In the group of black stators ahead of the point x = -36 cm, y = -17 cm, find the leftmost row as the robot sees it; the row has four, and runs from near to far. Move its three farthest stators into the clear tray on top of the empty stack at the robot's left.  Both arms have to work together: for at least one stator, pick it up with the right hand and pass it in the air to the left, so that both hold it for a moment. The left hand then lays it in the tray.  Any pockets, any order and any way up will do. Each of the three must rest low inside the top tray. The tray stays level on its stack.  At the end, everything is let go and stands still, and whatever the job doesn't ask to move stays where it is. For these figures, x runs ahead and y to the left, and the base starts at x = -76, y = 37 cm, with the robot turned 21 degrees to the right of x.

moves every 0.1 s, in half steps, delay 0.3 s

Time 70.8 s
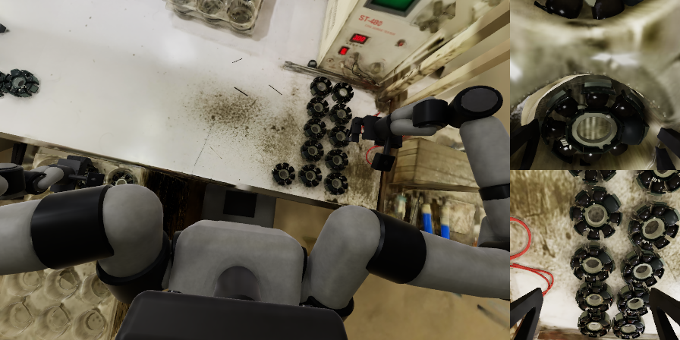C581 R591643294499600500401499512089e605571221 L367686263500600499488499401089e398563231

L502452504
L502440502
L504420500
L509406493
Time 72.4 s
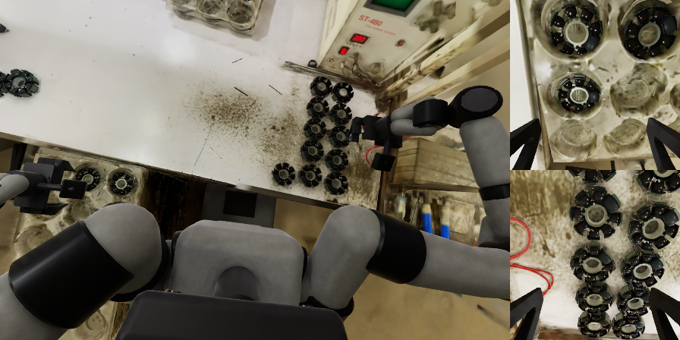C581 R591643294499600500401499512089e605571221 L380650254500600500490500401089e414543197

L501498496
hold
hold
hold
hold
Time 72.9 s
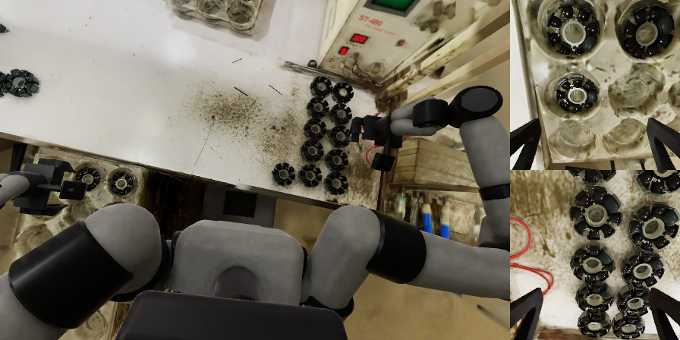C581 R591643294499600500401499512089e605571221 L380650253500600499489499401089e414543197

hold
hold
hold
hold
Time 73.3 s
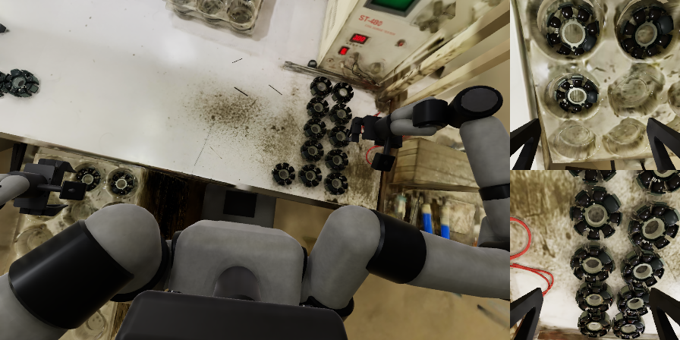C581 R591643294499600500401499512089e605571221 L381650253500600499489499401089e414543197

hold
hold
hold
hold
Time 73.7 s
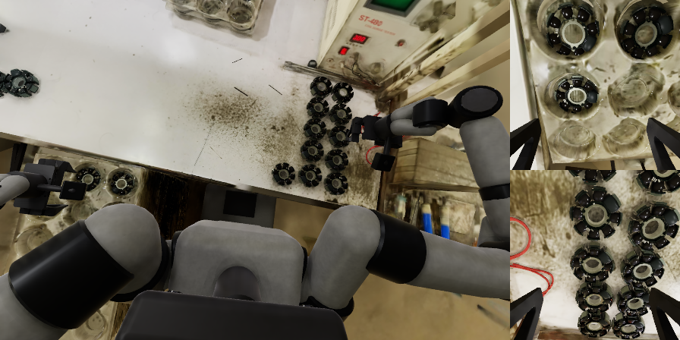C581 R591643294499600500401499512089e605571221 L381650253500600499489499401089e414543197

hold
hold
hold
hold
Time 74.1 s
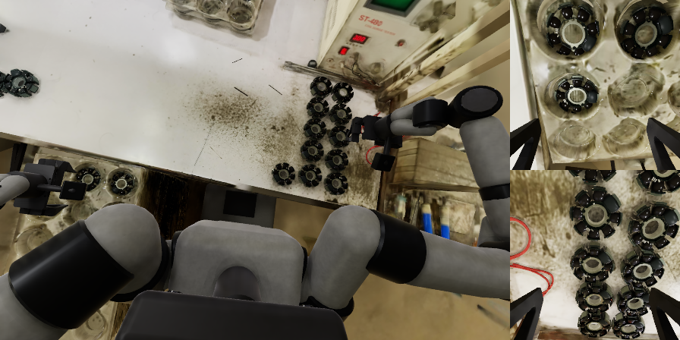C581 R591643294499600500401499512089e605571221 L381650253500600499489499401089e414543197

done
